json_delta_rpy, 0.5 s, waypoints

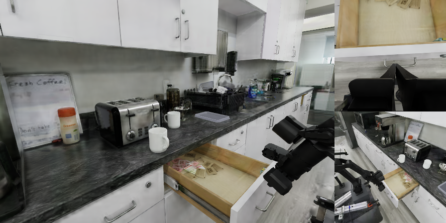R 232 -25 -38, 49 1 -87, 0 -100 -1, 0. Camera 74 520 325, 77 -60 -23, -62 -79 -3

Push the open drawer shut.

{"arm": {"position": {"x": 14.7, "y": -0.5, "z": -34.3}, "rotation": {"roll": -0.1, "pitch": 0.1, "yaw": 0.2}}}
